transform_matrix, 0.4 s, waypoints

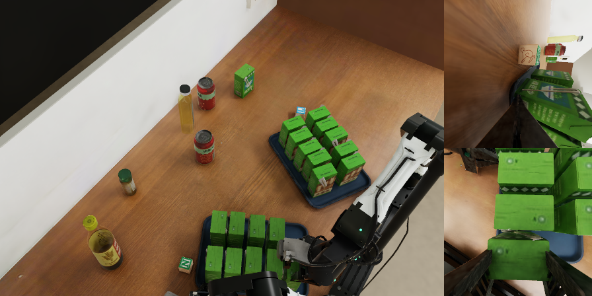R 136 190 88, 44 25 -86, 50 -87 0, 56. L 301 339 19, 46 -76 -46, 23 -40 89, 0. Camera 78 580 1101, 33 -47 -82, -82 -58 0
right matrix: 0.747 0.495 0.443 0.136 0.426 -0.869 0.252 0.190 0.510 0.001 -0.860 0.088; gripper: 0.056
left matrix: 0.858 0.225 0.462 0.301 0.514 -0.396 -0.761 0.339 0.011 0.890 -0.455 0.019; gripper: 0.000

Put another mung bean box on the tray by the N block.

right matrix: 0.744 0.488 0.457 0.139 0.422 -0.873 0.246 0.190 0.519 0.010 -0.855 0.088; gripper: 0.090
left matrix: 0.875 0.267 0.403 0.289 0.483 -0.458 -0.746 0.339 -0.015 0.848 -0.530 -0.002
